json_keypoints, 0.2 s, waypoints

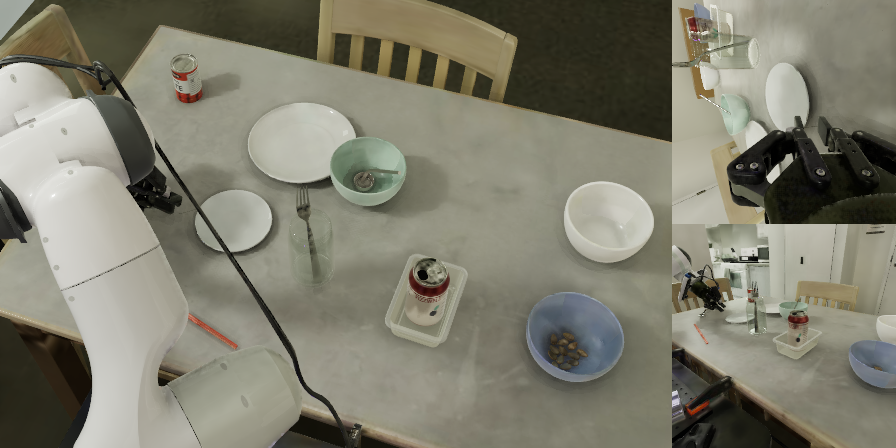R 485 308 49, 21 -79 -58, -16 56 -81, 25. Camera -290 -264 1227, 56 19 -80, 32 -95 0
{"arm": {"points": [460.2, 401.9, 118.8, 488.6, 295.1, 67.0, 481.5, 320.3, 30.6]}}

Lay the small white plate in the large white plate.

{"arm": {"points": [462.4, 389.1, 105.2, 490.9, 282.6, 53.1, 483.9, 307.5, 17.1]}}
